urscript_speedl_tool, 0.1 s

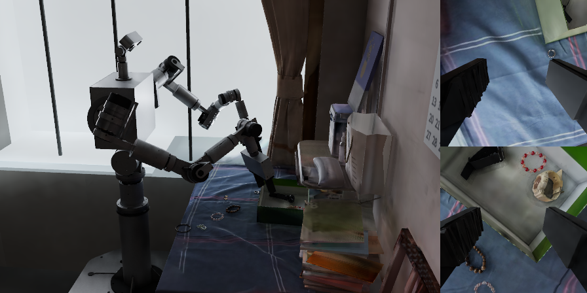R 186 797 1707, 33 93 16, 49 -2 -87, 68. L 166 778 2017, 31 94 -16, -45 -1 -89, 64. Camera 921, 0 34 94, 100 0 0

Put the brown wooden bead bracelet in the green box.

speedl(in_tool([-0.154, -0.185, -0.026, 0.14, -0.34, -0.37]), a=5) # right
rq_move(18) # right
speedl(in_tool([0.000, 0.000, 0.000, 0.00, 0.00, 0.00]), a=5) # left
rq_move(29) # left
